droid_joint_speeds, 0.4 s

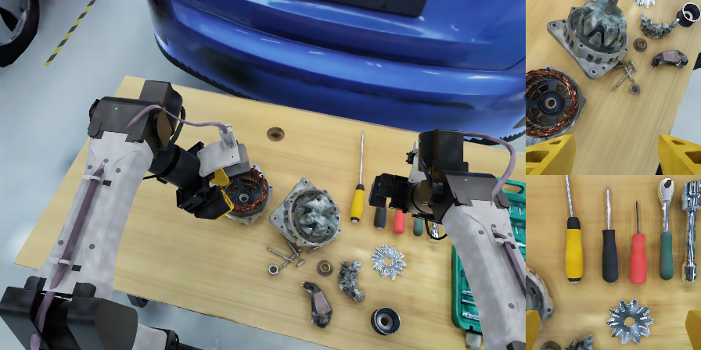R joints 10 101 87 -55 4 10, 407 -166 171, 38 0 -93, 0 -100 0, 93. L joints 8 91 93 -89 36 67, 290 174 257, 12 -58 -81, -88 -45 18, 53. Camera 47 37 824, 46 12 -88, 26 -97 0

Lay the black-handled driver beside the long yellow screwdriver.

done
